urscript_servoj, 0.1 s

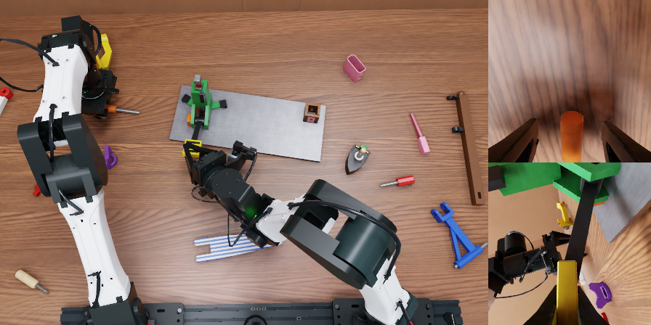R joints 54 121 48 60 14 107, 344 139 83, 76 61 -22, -32 5 -95, 10. L joints 10 145 126 -70 -4 -72, 482 354 19, 1 7 -100, 99 -14 0, 48. Camera 27 32 912, 33 -1 -95, -2 -100 0
servoj([0.9351, 2.1196, 0.8376, 1.0487, 0.2417, 1.8678]) # right
rq_move(226) # right
servoj([0.1781, 2.5260, 2.1984, -1.2188, -0.0732, -1.2504]) # left
rq_move(123) # left

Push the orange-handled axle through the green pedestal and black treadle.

rq_move(255) # right
rq_move(132) # left
